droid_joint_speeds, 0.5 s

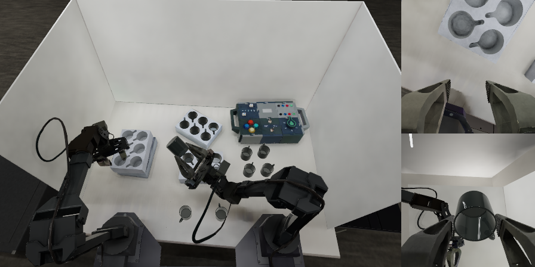R joints 56 7 56 0 -98 8, 223 46 390, 45 67 59, 87 -47 -13, 50. L joints 8 -17 33 -1 72 -16, 262 323 242, 1 -1 -100, 39 -92 1, 46. Camera -104 -24 1030, 53 2 -85, 0 -100 -2

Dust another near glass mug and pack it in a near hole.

[-0.07, -0.08, 0.02, -0.02, 0.61, -0.80, 0.46, 0.00, 0.00, 0.00, 0.00, 0.00, 0.00, 0.32]
